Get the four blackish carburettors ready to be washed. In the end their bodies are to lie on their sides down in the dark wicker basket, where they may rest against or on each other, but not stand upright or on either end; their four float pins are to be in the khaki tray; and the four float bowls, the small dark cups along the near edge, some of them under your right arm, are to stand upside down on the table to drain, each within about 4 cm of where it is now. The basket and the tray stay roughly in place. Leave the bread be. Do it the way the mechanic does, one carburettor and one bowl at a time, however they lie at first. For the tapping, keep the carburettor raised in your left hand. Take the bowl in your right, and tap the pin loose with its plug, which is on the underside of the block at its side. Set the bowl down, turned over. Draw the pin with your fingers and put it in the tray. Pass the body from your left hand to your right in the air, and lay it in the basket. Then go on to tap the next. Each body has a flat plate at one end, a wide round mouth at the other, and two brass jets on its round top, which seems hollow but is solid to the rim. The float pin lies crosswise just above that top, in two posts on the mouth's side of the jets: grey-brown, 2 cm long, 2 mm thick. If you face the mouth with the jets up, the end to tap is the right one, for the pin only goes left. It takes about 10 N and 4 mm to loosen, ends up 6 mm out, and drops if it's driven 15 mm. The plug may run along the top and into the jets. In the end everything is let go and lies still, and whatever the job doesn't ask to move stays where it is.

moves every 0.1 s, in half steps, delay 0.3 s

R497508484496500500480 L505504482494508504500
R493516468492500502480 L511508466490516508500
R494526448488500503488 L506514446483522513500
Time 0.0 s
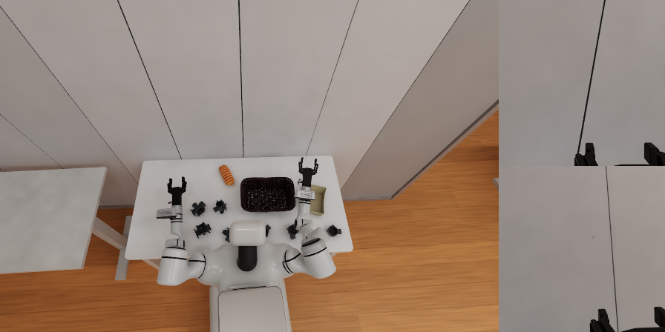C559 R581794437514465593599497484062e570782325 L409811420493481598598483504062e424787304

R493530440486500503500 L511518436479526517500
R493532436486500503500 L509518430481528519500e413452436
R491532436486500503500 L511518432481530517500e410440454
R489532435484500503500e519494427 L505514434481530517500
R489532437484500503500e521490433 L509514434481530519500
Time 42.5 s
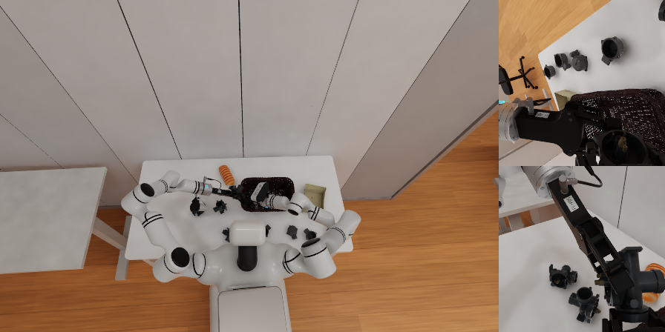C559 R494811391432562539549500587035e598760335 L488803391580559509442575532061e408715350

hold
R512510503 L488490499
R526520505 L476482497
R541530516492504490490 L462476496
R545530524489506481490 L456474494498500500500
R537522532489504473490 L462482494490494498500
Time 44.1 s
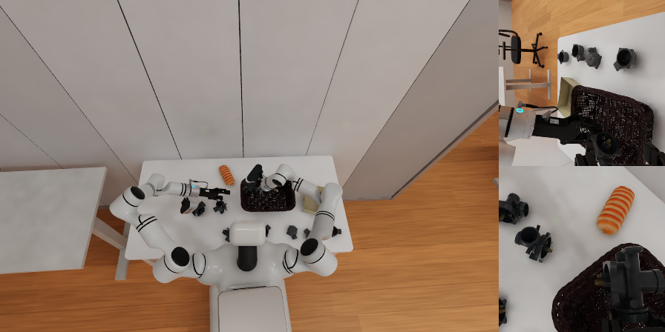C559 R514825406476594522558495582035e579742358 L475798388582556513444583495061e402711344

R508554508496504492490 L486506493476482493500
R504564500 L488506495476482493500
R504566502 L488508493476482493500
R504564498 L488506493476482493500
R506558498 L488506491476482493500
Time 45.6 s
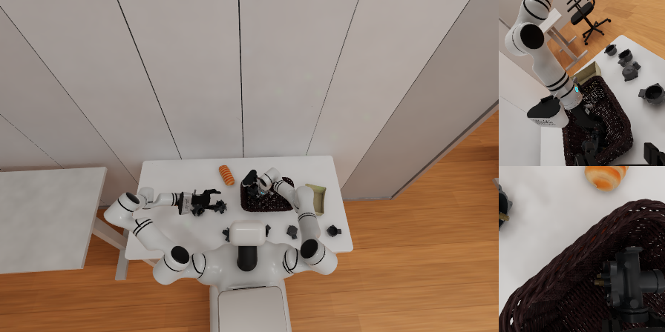C559 R518853410491598516560492580035e557753359 L466802385585549522484562423062e397715341

R508480496 L490508492476484491500
R508458492 L488508491474484491500
R506440492 L492506494478486491500
R508432490 L492508496482488491500
R508434490 L492506494484490493500
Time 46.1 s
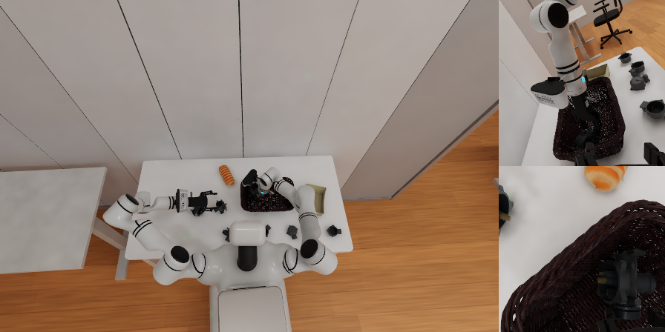C559 R518850410492598516560492580046e559751359 L463803383585546524502543410062e396717340

R503438482 L492508494480488493500
R497436474500498502500 L492506494478486491500
R497456480e522468505 L494506494486492493500
R489480470498498502500e514480503 L492506494484490493500
R476488453498496502500 L490506494476486491500
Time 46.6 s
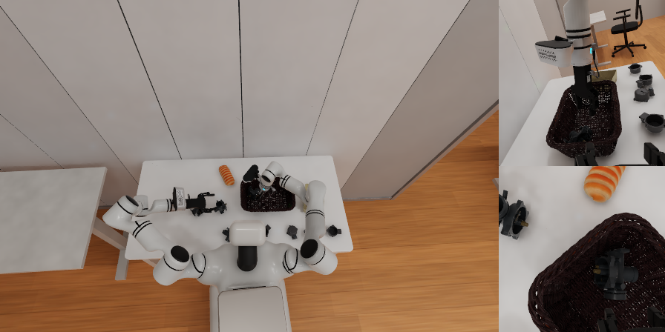C559 R519834406492598516560492580046e568744361 L461804382586544526516525405062e395719339

R465492440496492504500 L490508492474486489500
R471498439496492504500 L490508494476486489500
R471500437496494504500 L490508494476486489500
R469502437496494504500 L490508494474486489500
R467502436496492504500 L490508494474486489500e490516490
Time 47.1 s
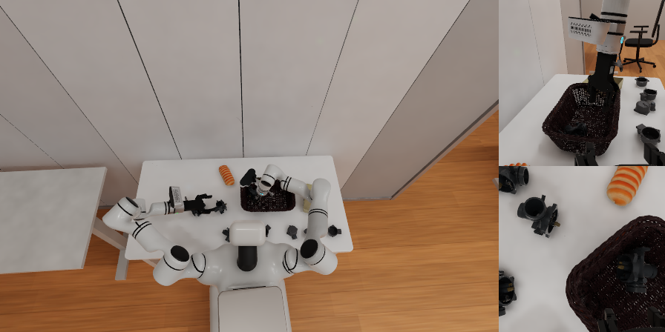C559 R514829395488598514558496581046e571741362 L459805381586542528529505404062e394721339

R469502437496492504500 L490508492476486489500e489516487
R469502437496494504500 L486508491476486489500
R469504437496494504500 L486506493475486487500
R469512437496492504500 L488508493475486487500
R469518439496494504500 L490508492476486489500
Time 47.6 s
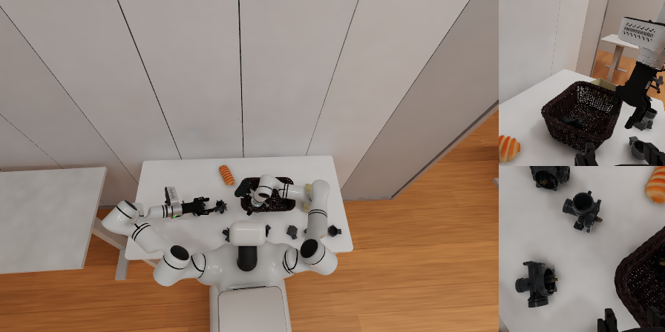C559 R505829380484598510555501584046e571743361 L456806380587539530541480411062e392724337

R469526441496494504500 L490508492476488489500
R468530443498492506500 L490508492475488487500
R471532441496494506500 L490508494475488487500
R472528445496494504500 L492508494476488489500
R480518463498496502500 L494506496486492493500
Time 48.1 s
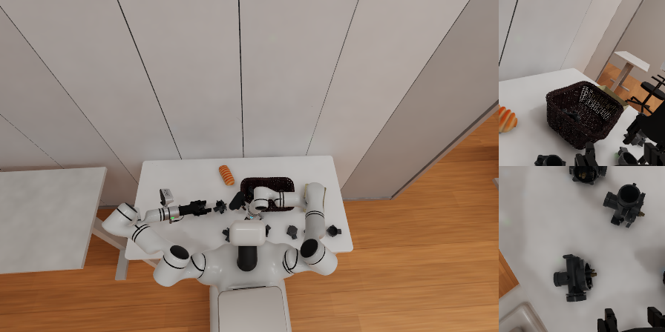C559 R498833365480598507551505586046e567748360 L453807378587537533548455424062e392727336

R483520473498496504500 L496504494488494493500
R485524477 L496504494486494491500
R489524477 L496506496488494493500
R489518483498498502500 L496506496490496496500
R492510492 L498504496494498498500
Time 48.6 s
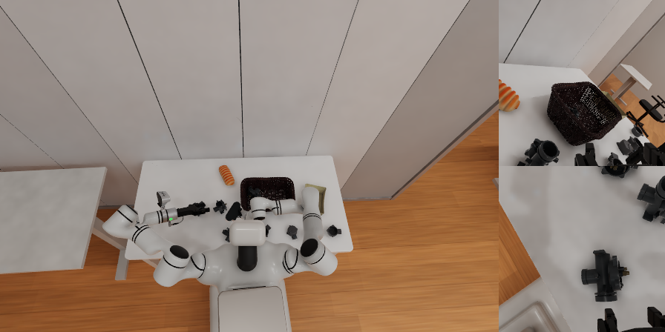C559 R492839355476597504548508588046e564754358 L451808377587534535549439438062e391730335

R496510496 L498504498496498498500
R496514496 L498504498494498496500
R496516496 L498504496492498496500
R494514498 L498504496494496498500
R494514498 L498504496494496498500
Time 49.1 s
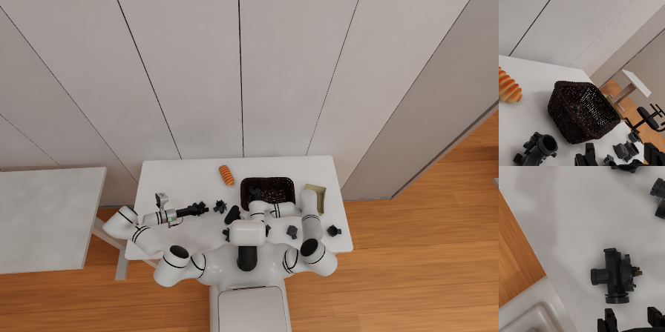C559 R490843352476597503547509588046e563757356 L450808377587534536549433444062e391731335

R496512496 L498504496494498498500
R498508498
hold
hold
hold
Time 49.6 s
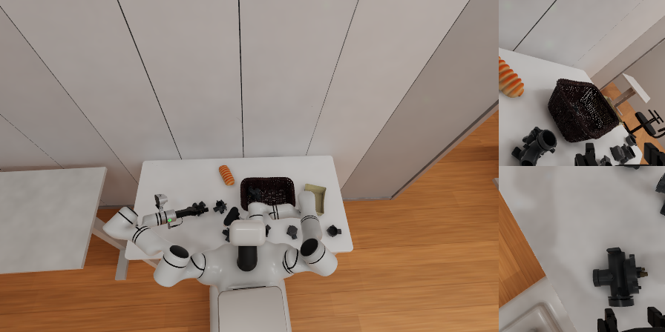C559 R489846352476597503547509588046e562758355 L450809377587533536548429448062e391732335

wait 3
R498514500
R494528500
R496520498
R494518498
R494520500498500498500
R496520500
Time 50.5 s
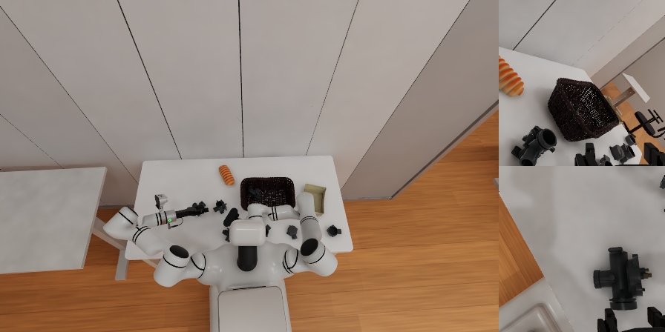C559 R489850352476597503547509588046e561760354 L450809376587533536548429448062e391732335

R494514502
R496512500
R496512500
R496514500
R496514500e492494504
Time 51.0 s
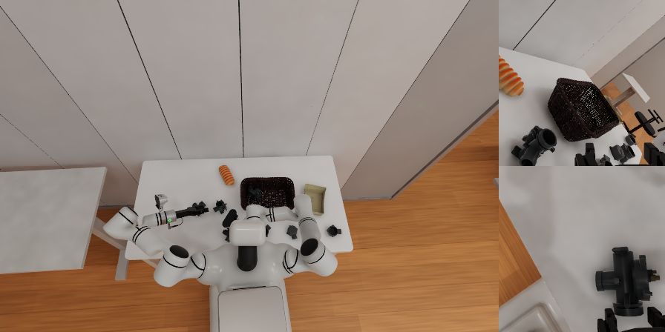C559 R488854352477597502547510588046e559762353 L450809376587533536548429448062e391732335

R498508500e494490508
R498500504502498500460
R500498504502500500460
R500500502500500500460
R500500502500500500460
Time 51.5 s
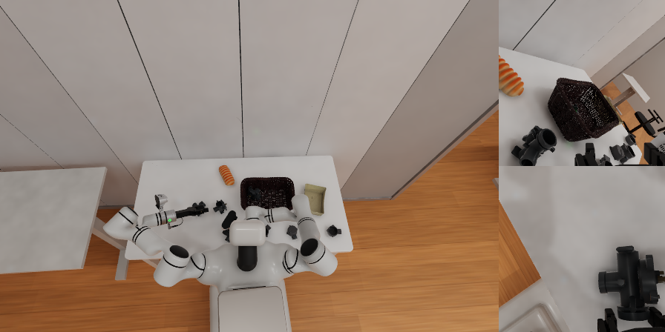C559 R487857351476597501547510588044e557762353 L450809376587533536548429448062e391732335

R500500502500500500460
hold
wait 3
R500482502502496500490
R500466502504494500490
R498446498506482504460
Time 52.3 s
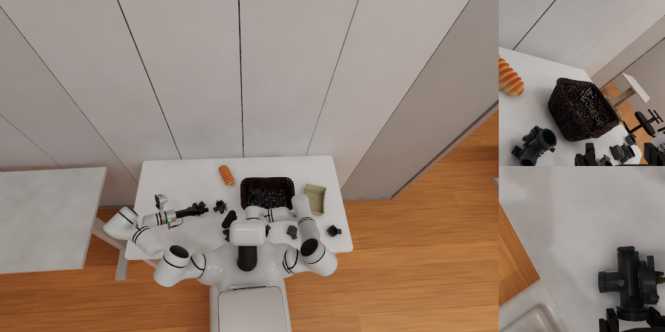C559 R487857352476597502546510588042e557761354 L450809376587533536548429448062e391732335

R498434498510472506462
R498434506512470505464
R497440512514466505464
R501454526514466507465
R502466538514466507490
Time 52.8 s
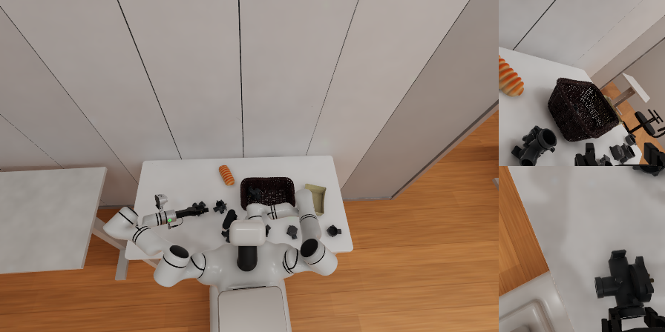C559 R487846352474597503533505594036e560755357 L450809376587533536548429448062e391732335

R504472548516468505490
R502474548516468505490
R502478550516468505490 L510502502
R504478552516470505490 L520504507
R506478552516470505490 L534504511
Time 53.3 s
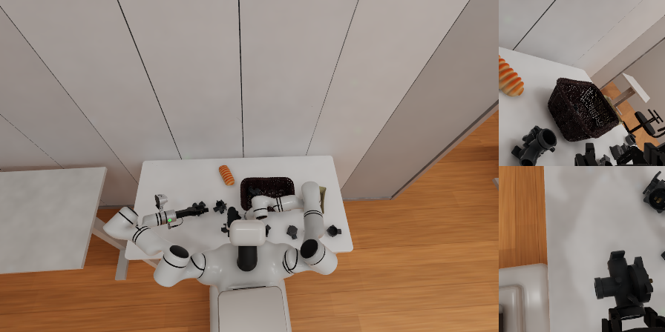C559 R488836360469595507500493600036e565746361 L450809376587533536548429448062e391732335

R506478552516470505490 L539504514
R504478552516470505490 L542504512
R504478552518470503490 L542504512
R504478552518472503490 L542504512
R502478546516472503490 L540504512
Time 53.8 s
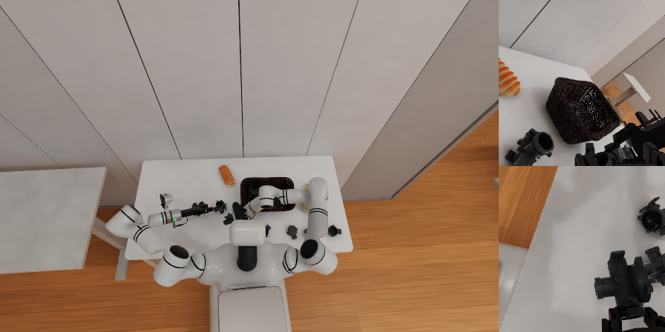C559 R490831373463592510470477593036e571739362 L456811378587534536549429449062e393732337

R501486530510484502490 L526502507
R499486526508488504490 L522502507
R499486524510484502490 L524502507
R501488528508488502490 L524500507
R499490520506488502490 L518500505
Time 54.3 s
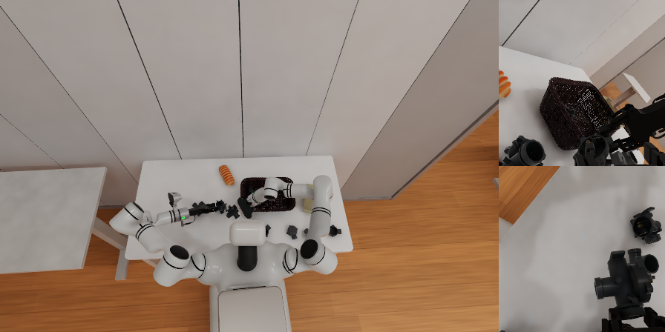C559 R491827384459590513449465579036e574734362 L464812380587533536548429449062e395733339

R497492514504496502490 L512500505
R498494510504496502490 L512500505
R498494510504492502490 L512500505
R499492514504494502490 L514500505
R499492514506494502490 L514500505
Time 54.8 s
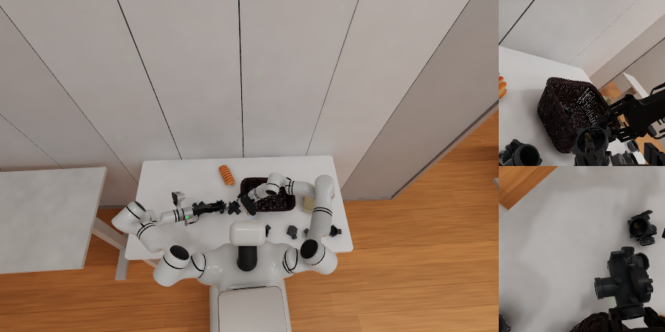C559 R492825389457589515440460569036e576733362 L468813382587533536548429449062e396734341

R497492512504494502490 L512498503
R498496508 L508498502
R498498504 L504498502
hold
R496498496
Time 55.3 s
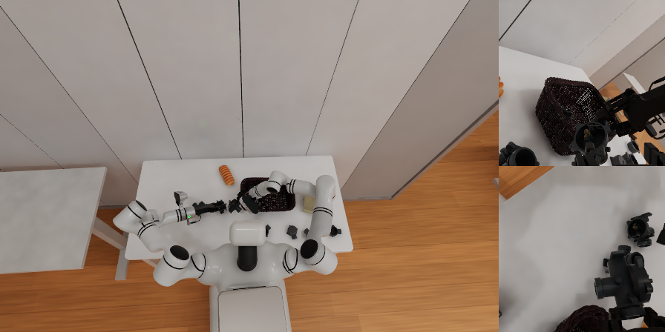C559 R492824392456588516437457565036e576733362 L470813382587533536548429449062e397734341

R496498498
hold
hold
hold
hold
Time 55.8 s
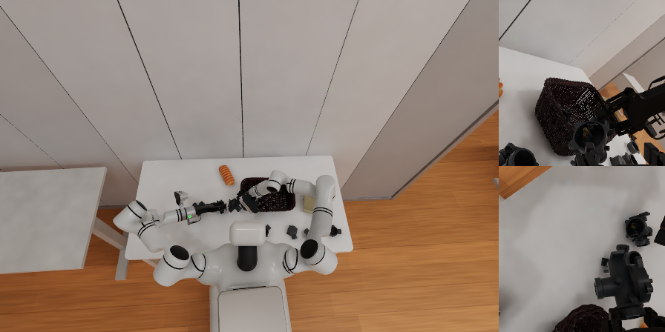C559 R492823393455588516437457565036e577733362 L471813382587533536548429448062e397734341

R500496500502494506490 L500502500502498496500
R500492500501490512490 L500504500504496490500
R502488502499490516490 L500508498505494486500
R500484506499488520490 L500508498507494484500
R502490506499494514490 L500506498504496490500
R504494504499496512490 L500506498505496488500
R498486502501488518490 L500504502507494484500
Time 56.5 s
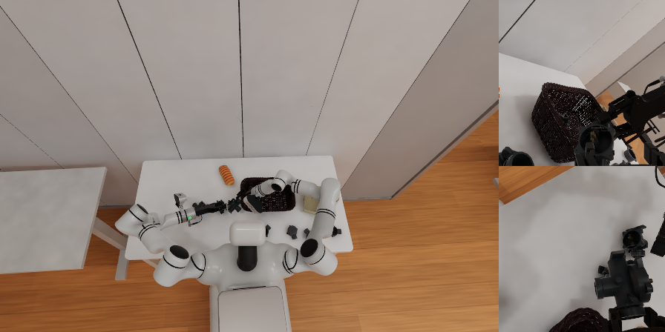C559 R491821392446583512435450558036e581736359 L471814383588526539545428447062e397740339

R502492502499494512490 L500508496502496490500
R502496500498496510490 L500504498502496490500
R498490500501490512490 L498502502507496488500
R502496502498498508490 L500506498504498494500
L502502496
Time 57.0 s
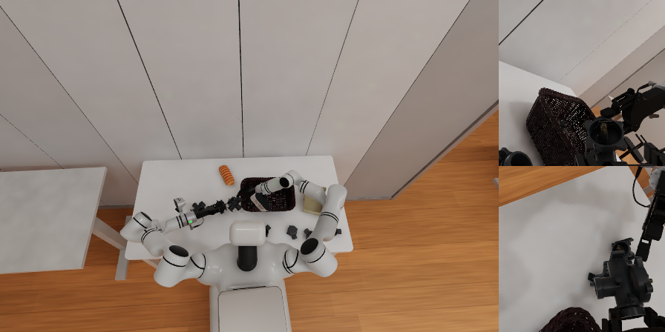C559 R491819393436576508437442551036e586742355 L471815382589516543539426446062e398750336

hold
hold
hold
hold
hold
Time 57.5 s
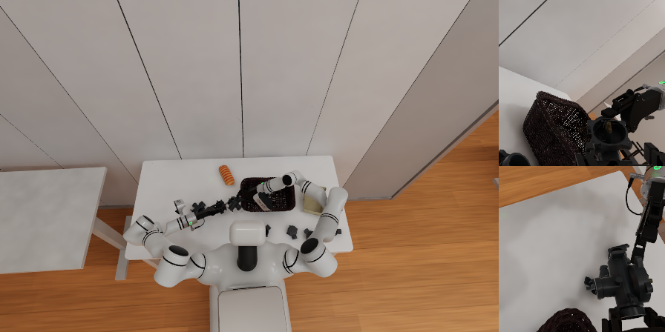C559 R492818393432573506438439550036e587745354 L471815382589511545537425445062e399754334

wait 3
L510502506
L521504513498500498500
L535506516
L539506516
L533504513
L528502509
L524502507
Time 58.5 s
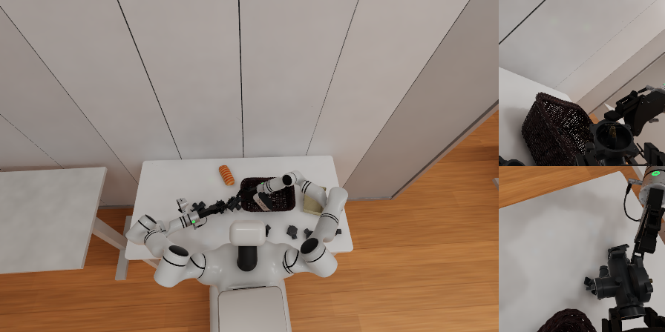C559 R491818393432573506438439550036e587745354 L475816385589511545537425445062e401756336

L522502507
L520502507
L514502505498500498500
L514502507
L516502507
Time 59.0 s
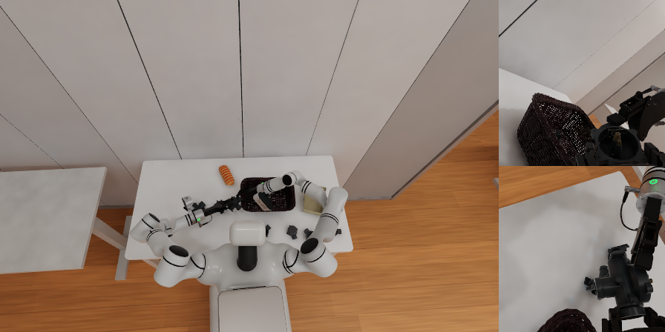C559 R491818393432573506438439550036e587745354 L480817387589511545537425445062e403757337

L516500505
L510500502498500500460
L506500500498500500460
L504500500500500500460
L502500500500500500460
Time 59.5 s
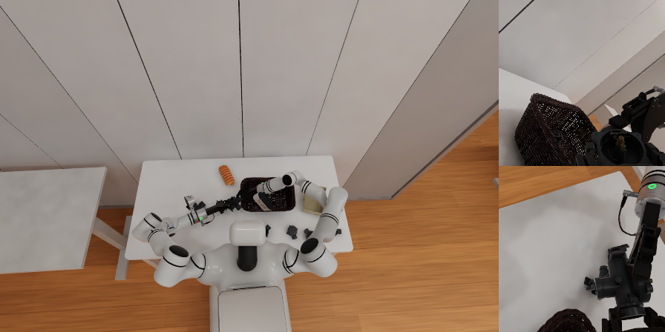C559 R491818393432573506438439550036e587745354 L483817389589511545537424446058e405757338

L502500500500500500460
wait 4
R498500500500500500514
R498500498500500500513
R498500498500498500511
L502496498
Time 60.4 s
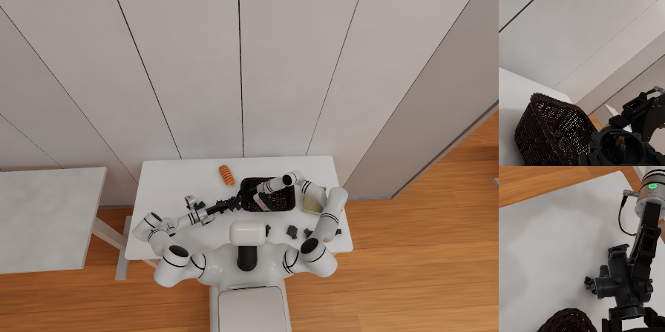C559 R492818393432573506438439550036e587745354 L483818389589511545537424446054e405757339

R504502502 L502496498
hold
hold
R516486499
R530470497
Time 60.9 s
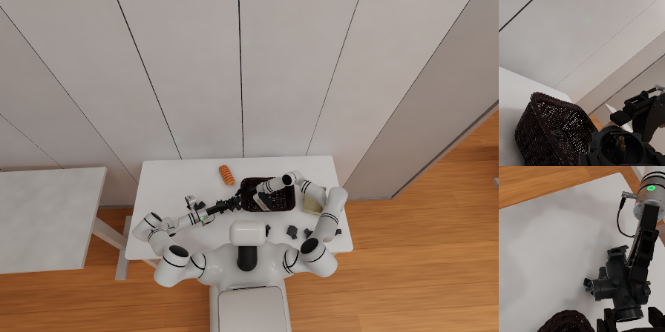C559 R491818393432573505438439550048e587744354 L483818389589512545537424446054e405757339

R544472490498502496492
R553482484496504492492
R553506474493504484495
R554526466491506478500
R550536462491504476500 L502500502504496506490
R548536464491504478500 L506502504509494514490
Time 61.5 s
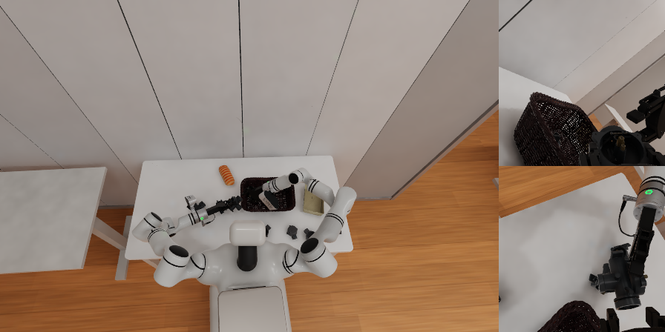C559 R500813390436576505437443553041e593739352 L484818389589511545537424446054e405757339

R550536462491504476500 L506502508513492521490
R550536462491504476500 L507502512515490525490
R548536464493504476500 L508502510515490527490
R548536462493506476500 L508502508515490529490
R548536460493504476500 L508504506513490529490
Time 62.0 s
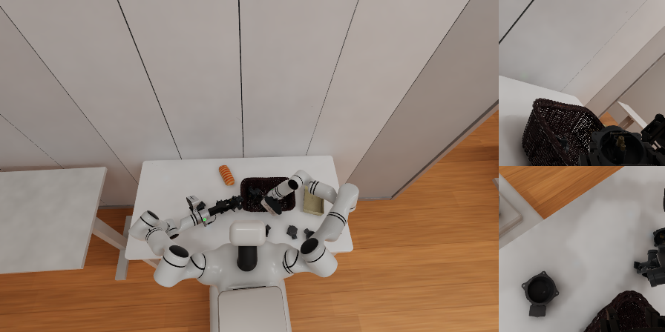C559 R513822381454589501430463562041e594733353 L485818389585518550548435441054e402753339

R550536462493504476500 L508504504511490527490
R542540466493506476500 L508506506511492527490
R533542467493506478500 L510506504509492526490
R517526479497500488500 L506502502503494514490e493506488
R507528488498500490500 L508502498502496510490e496506494
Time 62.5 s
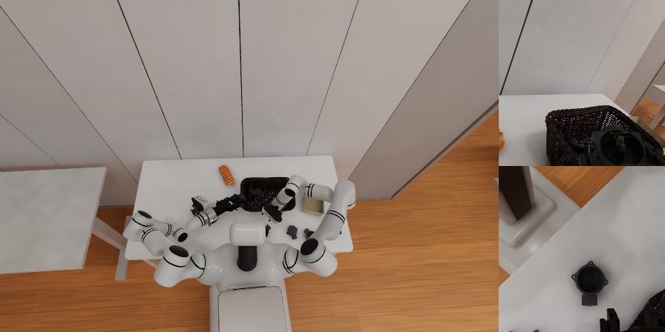C559 R526832372475597497429484569041e592731355 L488819392574530561568461438054e398749337

R502536492496502490500 L506506500505498518490
R500536492496502490500 L512500499503498514490
R502524496498502494500 L510496502504498510490
R500518496498500496500 L508500500504498510490
R500520498498502494500 L508500500503500512490
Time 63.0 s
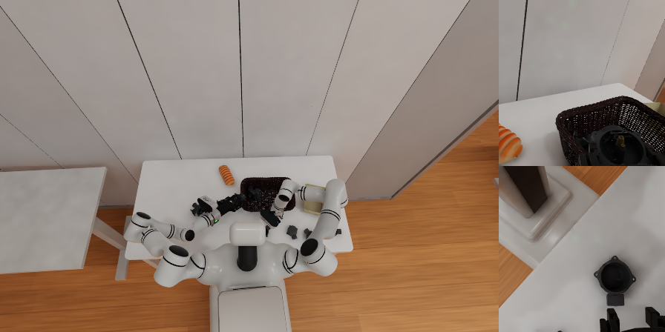C559 R530841368486599494430495572041e586734357 L489820393564539566576478439054e398750336

R498518498 L510500500504500510490
R498514498500500496500 L510498500504500508490
R502514498 L510500498502500508490
R500512498498500498500e494522496 L508498498502502506490
R500508500e498520496 L510500500503500512490
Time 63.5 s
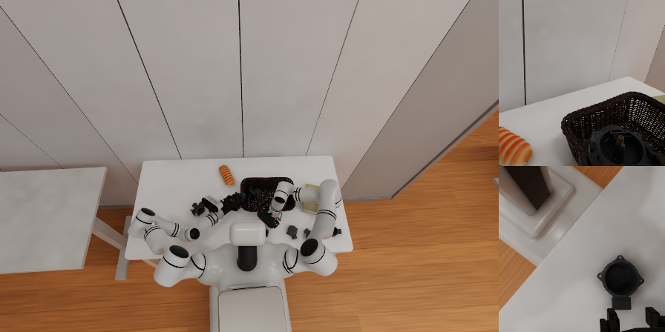C559 R530846367491599493431499573041e582738359 L490820394559543569579489440054e402750340

R500504496 L510502502507500520490
R502502496 L514498497504502508490
L510498496
hold
hold
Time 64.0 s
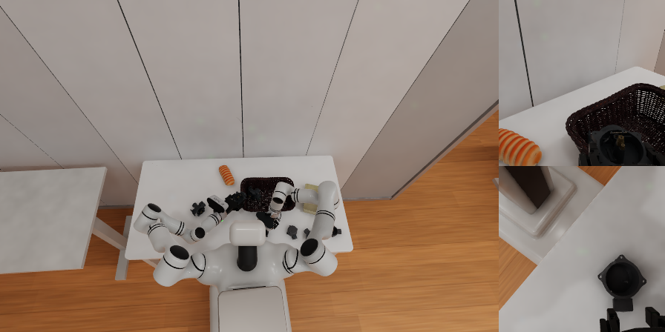C559 R530848367492599493432500573041e581740358 L491821395553547571580500440054e406749344

hold
hold
hold
hold
hold
R498514498
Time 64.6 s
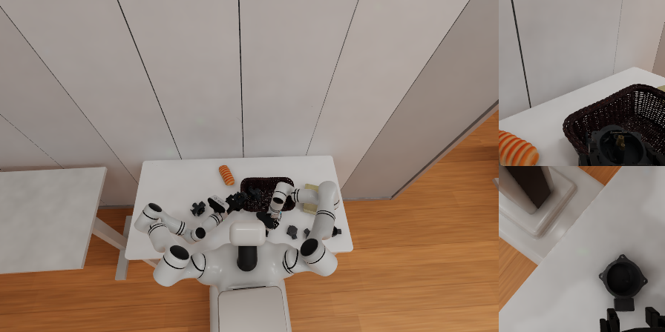C559 R530848367492599493432500573041e581741358 L492820394553547571580500440054e407749345

R498528498
R500522500
R498518500
R498522502
R500522500
R500518502
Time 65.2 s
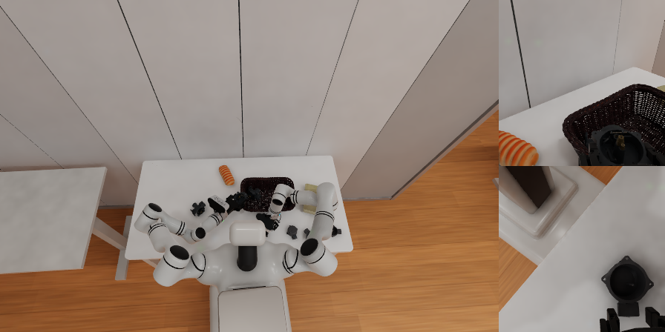C559 R530852366492599492432500573041e580743358 L492820394553547571580500440054e407749345

R498514502e498522492
R500514502e500522490
R502516498
R502514500
R500508502500500500460
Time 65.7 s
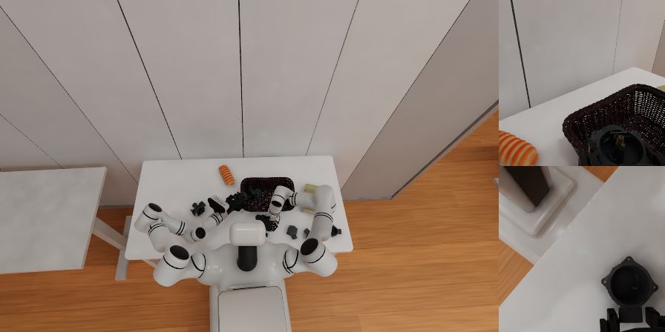C559 R529856367492599492431500573041e579747357 L492820394553547571580500440054e407749345

R500504502502500500460
R500502502502500500474
R500502500500500500481
R500502500500500500481
R500502502500500500481
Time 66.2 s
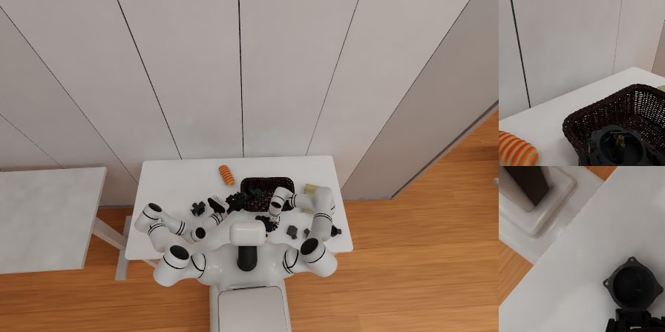C559 R529858366492599493432500573020e579749356 L492821394553547571580500440054e407749345

hold
hold
hold
hold
R502496498500506500490
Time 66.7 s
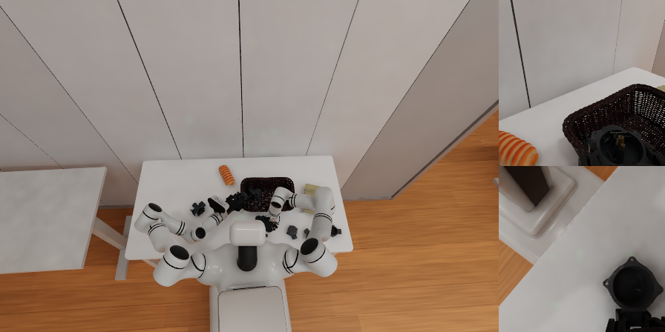C559 R529858366492599492431500573020e579749356 L492821394553547571580500440054e407749345

R502490496500512500490
R504492494500522500490
R506494492500532500490
R508496490500534500490
R506496492502534500490
R504498492502534500490
R504498490500534500490
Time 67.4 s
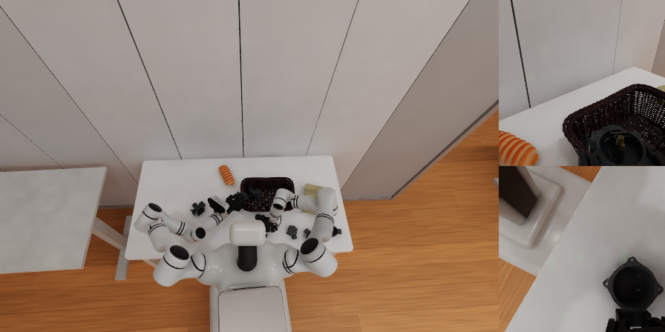C559 R530857364491599494448501585020e582749355 L492821394553547571580500440054e407749345

R504498490500534500490
R504498490502534500490
R503498488500534500490
R503500488500532500490
R500500490502534500490
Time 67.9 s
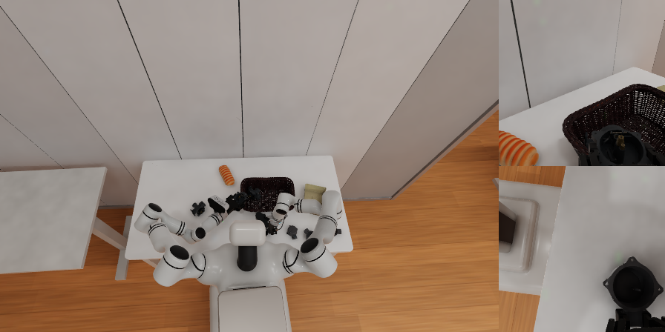C559 R531857362490599498480500598020e586751352 L492821394553547571580500440054e407749345

R499500486500534500490
R497498486500534502490
R497498488500534502490
R497500488500534500490
R495500488500534500490
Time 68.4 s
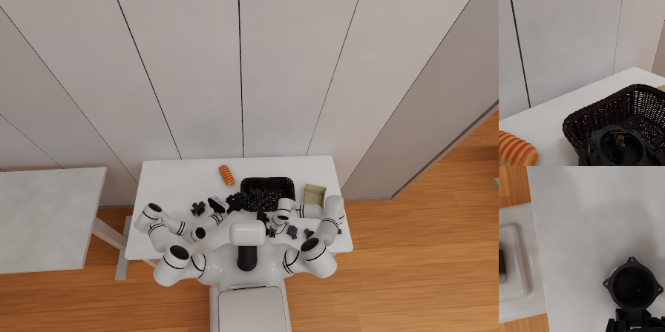C559 R532857359489599501513500599020e589754348 L492821394553547571580500440054e407749345

R493500488500532500490
R493498488500534500490
R492500490500534500490
R490500490500534500490
R490500490502534500490
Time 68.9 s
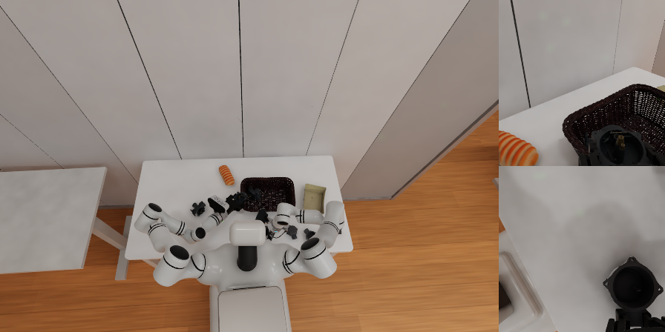C559 R531857356491599505545500589020e589760344 L492821394553547571580500440054e407749345

R488502489502532502490
R492506492500522502490
R496510496500512500490
R500506500500506500514
R502502500500502500514
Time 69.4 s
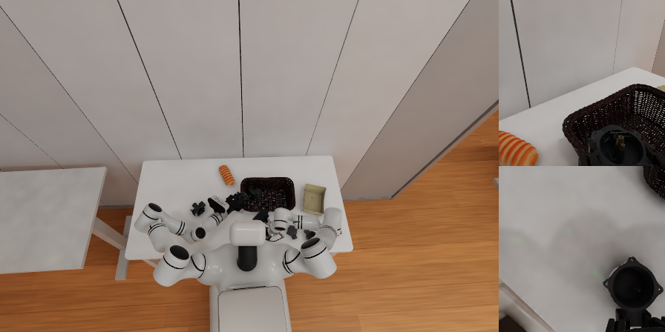C559 R529857353492599508570500571020e587766340 L492821394553547571580500440054e407749345

R500500502500500500511
hold
hold
hold
hold
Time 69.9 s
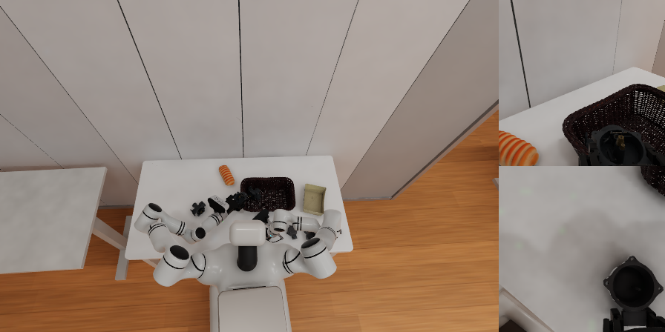C559 R529858353492599508573501568032e588767338 L492821394553547571580500440054e407749345

R500500502510500508500
R500498502519500517500
R504500494521502521500
R502498496523502523500
R504498494525500523500
R504498492525500525500
R504500490525502525500
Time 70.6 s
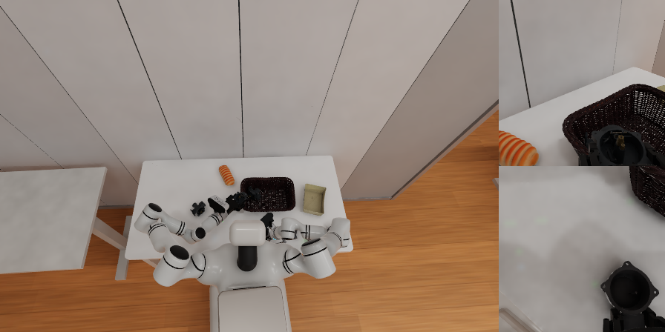C559 R528858354480595522573500568032e596768327 L492821394553547571580500440054e407749345

R506502492523502523500
R506502492523502523500
R504500496525502523500
R504502490523502523500
R500500492523500525500
